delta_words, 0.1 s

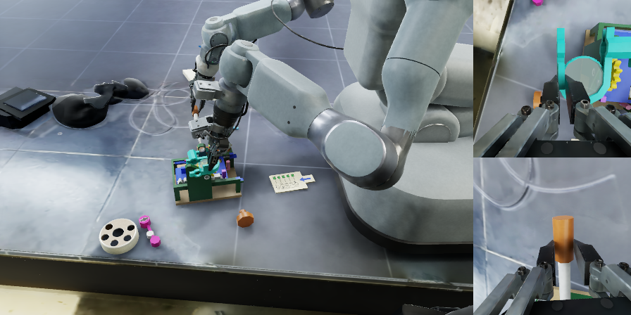R -149 761 1141, -29 96 -4, 94 29 16, 22. L -71 666 733, -27 96 -7, -27 -1 96, 8. Camera 873, 0 65 76, 100 0 0

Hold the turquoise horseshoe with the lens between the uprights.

R right 0 close 22 L left 2 up 13 away 20 tipnear 1 cw 2 tipleft 1 close 8
